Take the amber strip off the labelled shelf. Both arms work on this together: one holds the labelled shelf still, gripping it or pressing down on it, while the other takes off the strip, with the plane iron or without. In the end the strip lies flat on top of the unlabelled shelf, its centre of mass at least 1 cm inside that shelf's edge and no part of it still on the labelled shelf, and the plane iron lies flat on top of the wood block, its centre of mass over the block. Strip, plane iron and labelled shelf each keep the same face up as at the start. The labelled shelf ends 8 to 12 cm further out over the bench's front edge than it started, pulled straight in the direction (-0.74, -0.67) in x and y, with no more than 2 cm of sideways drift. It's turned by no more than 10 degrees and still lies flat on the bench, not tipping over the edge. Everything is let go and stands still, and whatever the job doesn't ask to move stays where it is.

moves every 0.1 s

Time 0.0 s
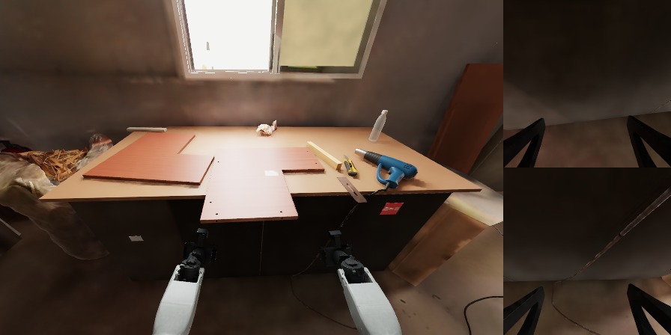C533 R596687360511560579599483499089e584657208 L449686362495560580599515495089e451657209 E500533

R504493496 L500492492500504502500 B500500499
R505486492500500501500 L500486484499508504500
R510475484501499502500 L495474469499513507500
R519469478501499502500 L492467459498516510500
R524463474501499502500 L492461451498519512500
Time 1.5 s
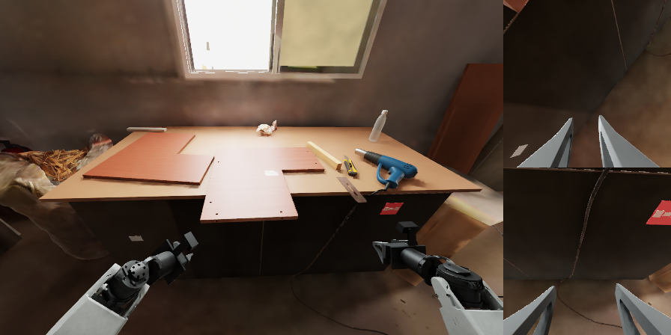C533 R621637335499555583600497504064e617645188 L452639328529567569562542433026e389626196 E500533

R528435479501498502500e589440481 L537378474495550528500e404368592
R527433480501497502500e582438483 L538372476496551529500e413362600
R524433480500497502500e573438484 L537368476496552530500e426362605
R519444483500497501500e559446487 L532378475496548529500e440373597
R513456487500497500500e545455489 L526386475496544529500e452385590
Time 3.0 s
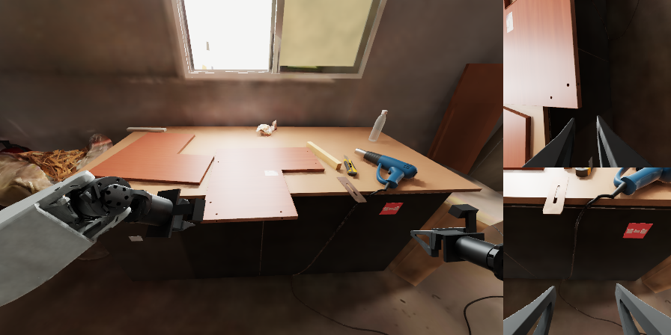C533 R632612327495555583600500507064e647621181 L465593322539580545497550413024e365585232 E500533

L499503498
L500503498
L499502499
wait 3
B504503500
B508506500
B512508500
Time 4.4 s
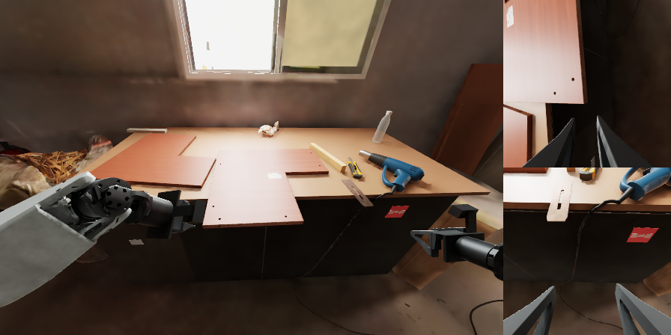C534 R630610330494555583600500507064e645620184 L463592324539581544497549413024e363583234 E500533

B516512500
B516512500
B516511500
B516511500
B516511500
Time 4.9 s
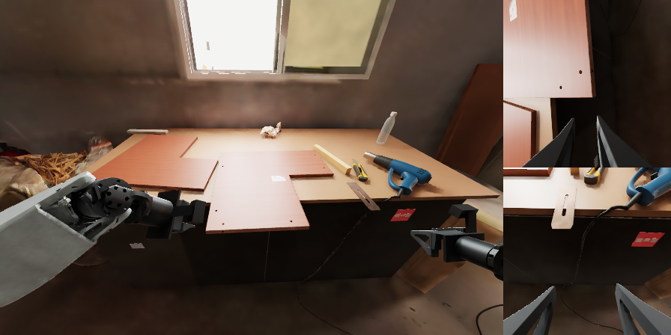C533 R629615332494555583600500507064e644625187 L462597326539581544497549413024e362588236 E500533

B516512500
B516512500
B516512500
B516512500
B516511500
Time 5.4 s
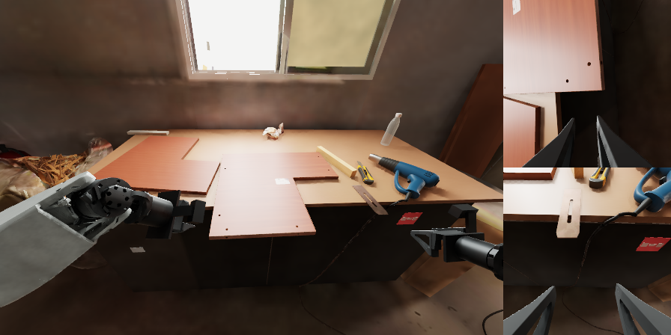C533 R629611331495555583600500506064e643621186 L462593327540581544496549413024e361584237 E500533

B516511500
B516511500
B516512500
B516512500
B516512500
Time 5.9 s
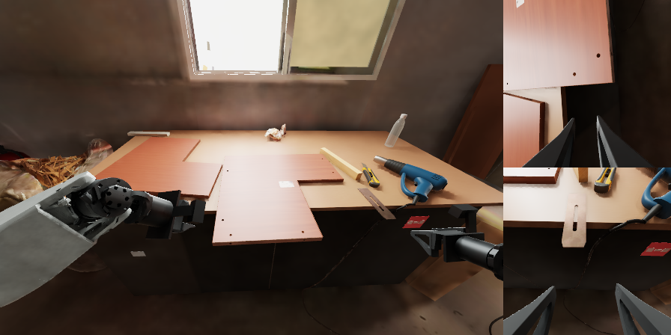C534 R628611330494555583600500507064e644621185 L461593324539581544497549413024e361584234 E500533

B516512500
B516511500
B516511500
B516511500
B516512500
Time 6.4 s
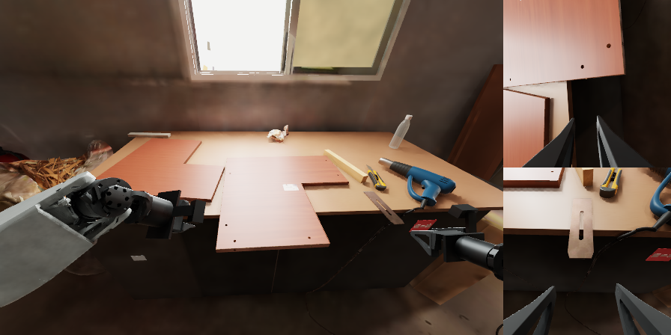C533 R626611333494555583600500508064e642621187 L459593326539581544498549413024e359584235 E500533

B516512500
B515512500
B511509500
B507506500
B504503499
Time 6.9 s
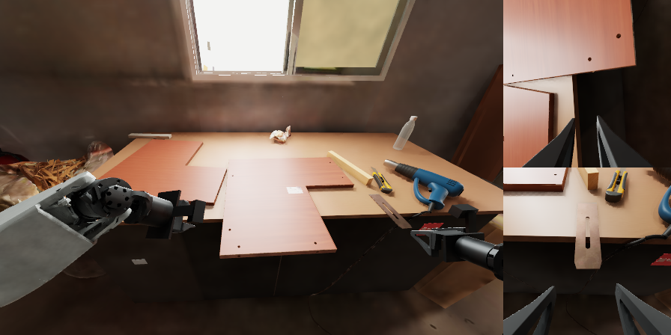C533 R631610332494555583600500507064e646620186 L464592326539581544497549413024e364583236 E500533

hold
hold
hold
R500505507501500501500
R500510515
R501514524503500500500e519481510
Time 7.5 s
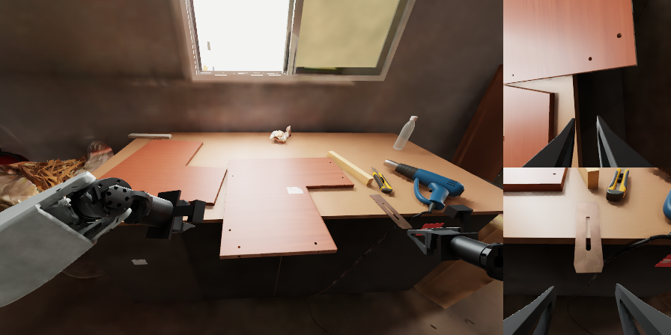C533 R630613335494553584600501507064e646620188 L464592326539581544497549413024e364583236 E500533

R502515529504499500500e525475513
R501512526503499499500
R503509519
R501502516e516483512
R500501515e518479512
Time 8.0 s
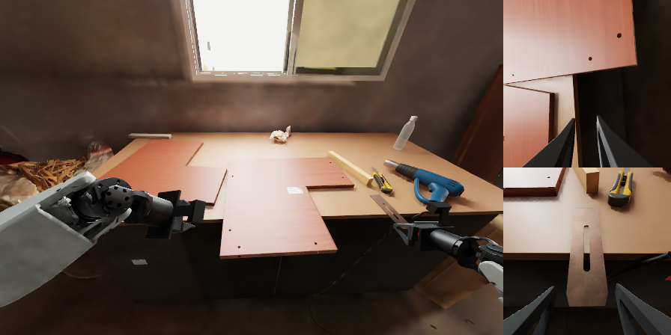C533 R630619345493550586600502507064e653614193 L464592326539581544497549413024e364583236 E500533

R501501514
R502500514
R501497509
R500498504e506492503
R500499501501500500460e505492500
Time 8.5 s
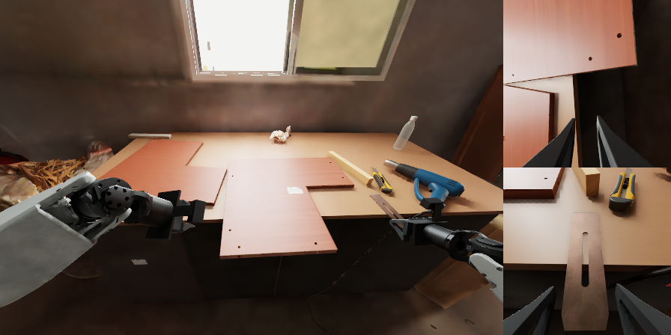C533 R631619349493550586600501507057e657610197 L464592326539581544497549413024e364583236 E500533

R500500500500499500460
R500501500500500500460
R500501500500500500460
R501499500500500500460
R501500500500500500460
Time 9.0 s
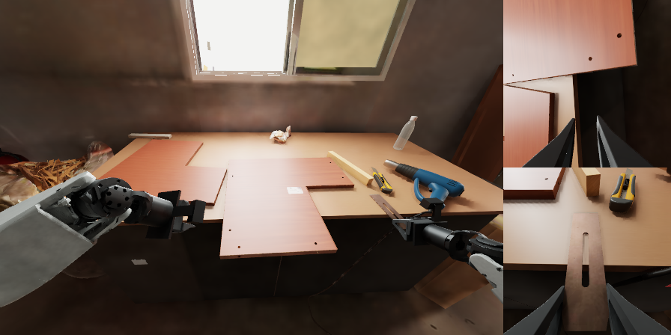C533 R631619349493550587600500507043e658608197 L464592326539581544497549413024e364583236 E500533

R500492500
R500484500
R499471500
R499460501e513480508
R498462502e516475507
